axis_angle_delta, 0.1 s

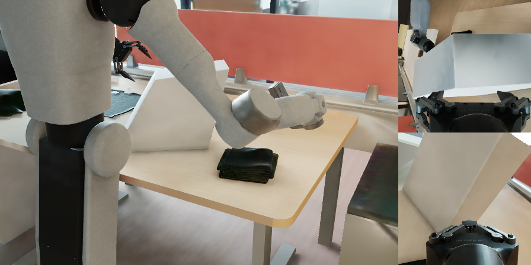R 438 -241 119, 23 92 -32, 95 -14 26, 0. L 411 89 245, 7 -81 -58, -28 54 -79, 102. Camera -725 -808 594, 80 47 -38, 50 -86 -1

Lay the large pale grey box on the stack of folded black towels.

right position: 2.0 1.5 -0.9; rotation: -0.48 -0.33 0.81 5.3
left position: -2.8 -0.7 -0.7; rotation: -0.41 -0.90 -0.15 2.8
